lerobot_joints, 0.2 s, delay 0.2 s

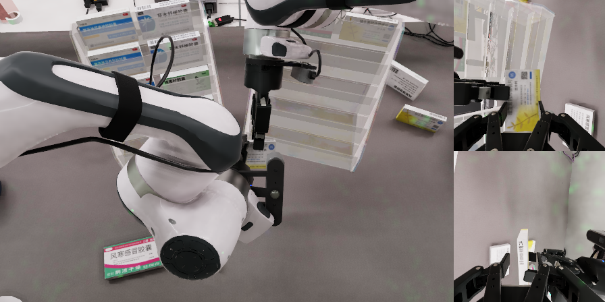R joints 22 36 24 -85 17 92 134, 349 -43 218, -64 8 -76, -76 1 65, 50. L joints -30 15 -40 -129 91 133 -44, 322 -14 203, 75 -20 -63, -65 0 -76, 56. Camera -23 2 799, 52 3 -86, 0 -100 -4
{"right_j1.pos": 22.3, "right_j2.pos": 36.0, "right_j3.pos": 24.2, "right_j4.pos": -84.6, "right_j5.pos": 17.0, "right_j6.pos": 92.2, "right_j7.pos": 134.0, "right_grip.pos": 56, "left_j1.pos": -30.5, "left_j2.pos": 14.6, "left_j3.pos": -39.8, "left_j4.pos": -128.5, "left_j5.pos": 90.9, "left_j6.pos": 133.3, "left_j7.pos": -44.1, "left_grip.pos": 63}

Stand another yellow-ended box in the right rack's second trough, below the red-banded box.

{"right_j1.pos": 22.3, "right_j2.pos": 36.0, "right_j3.pos": 24.2, "right_j4.pos": -84.6, "right_j5.pos": 17.0, "right_j6.pos": 92.2, "right_j7.pos": 134.0, "right_grip.pos": 53, "left_j1.pos": -30.6, "left_j2.pos": 14.8, "left_j3.pos": -39.8, "left_j4.pos": -128.3, "left_j5.pos": 91.0, "left_j6.pos": 133.0, "left_j7.pos": -44.3, "left_grip.pos": 63}
